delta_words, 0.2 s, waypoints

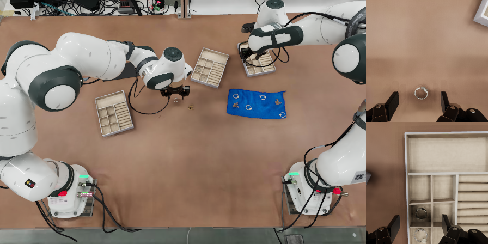R 353 989 732, 1 100 0, 98 -1 20, 68. L -48 1011 517, -1 100 0, 100 1 2, 68. Camera 1035, -1 93 35, 100 1 0

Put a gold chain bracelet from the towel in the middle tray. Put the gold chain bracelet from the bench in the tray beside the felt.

R right 8 up 25 near 19 ccw 1 close 1 L right 16 up 30 near 11 tipaway 0 open 1
